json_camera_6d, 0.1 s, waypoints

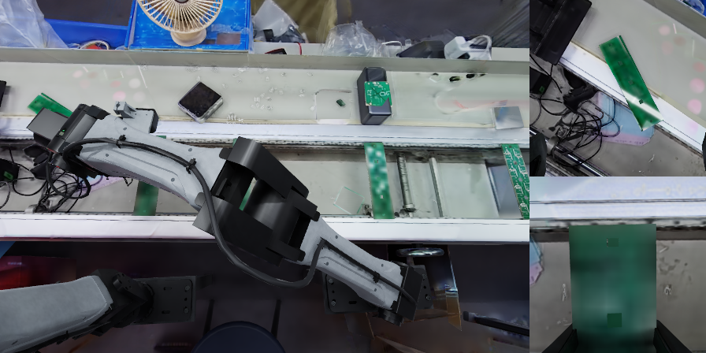R -244 -32 578, -4 -1 100, 100 2 4, 43. L -459 -133 393, -26 -18 95, 84 -52 14, 95. Camera 682, 3 -31 -95
{"right": {"position": [-0.244, -0.032, 0.578], "rotation": [0.021, -1.000, -0.013, 0.999, 0.020, 0.038], "gripper": 0.043}, "left": {"position": [-0.459, -0.133, 0.393], "rotation": [-0.468, -0.835, -0.288, 0.843, -0.520, 0.137], "gripper": 0.095}}

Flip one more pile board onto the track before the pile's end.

{"right": {"position": [-0.245, -0.030, 0.580], "rotation": [0.021, -1.000, -0.008, 0.999, 0.020, 0.027], "gripper": 0.034}, "left": {"position": [-0.473, -0.131, 0.389], "rotation": [-0.463, -0.844, -0.270, 0.834, -0.518, 0.190], "gripper": 0.095}}
